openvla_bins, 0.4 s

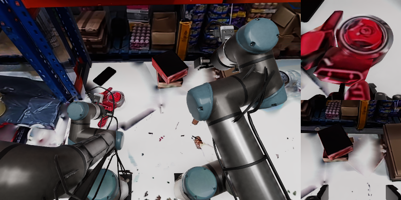R 230 -125 697, 0 4 100, 100 -4 0, 87. L -240 70 1011, 15 10 98, 96 22 -17, 39. Camera 950, -1 -54 -84

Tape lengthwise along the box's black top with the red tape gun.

128 128 128 128 128 128 254 129 132 135 131 128 128 0
